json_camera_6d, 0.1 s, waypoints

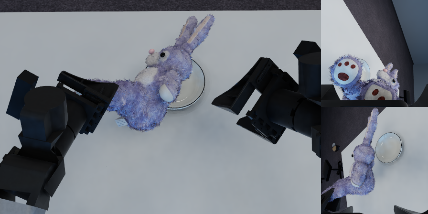R 128 12 635, -45 -26 85, 70 49 52, 74. L -102 -21 692, 20 -59 78, 47 -64 -61, 44. Camera 895, 0 -44 -90
{"right": {"position": [0.128, 0.012, 0.635], "rotation": [0.556, -0.830, 0.041, 0.698, 0.494, 0.519], "gripper": 0.074}, "left": {"position": [-0.102, -0.021, 0.692], "rotation": [-0.861, -0.486, -0.148, 0.467, -0.643, -0.607], "gripper": 0.044}}

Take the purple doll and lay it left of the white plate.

{"right": {"position": [0.166, 0.020, 0.629], "rotation": [0.575, -0.815, -0.074, 0.712, 0.454, 0.535], "gripper": 0.074}, "left": {"position": [-0.172, -0.012, 0.687], "rotation": [-0.856, -0.497, -0.144, 0.475, -0.643, -0.602], "gripper": 0.001}}
